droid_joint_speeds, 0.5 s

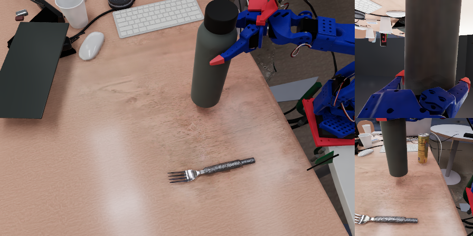R joints 11 -17 19 11 95, 303 -55 238, 96 -17 -22, 18 98 0, 79. Camera 350 320 605, 3 -45 -89, -100 -7 0

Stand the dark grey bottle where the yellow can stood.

[0.35, -0.34, 0.28, 0.03, 0.00, 0.67]
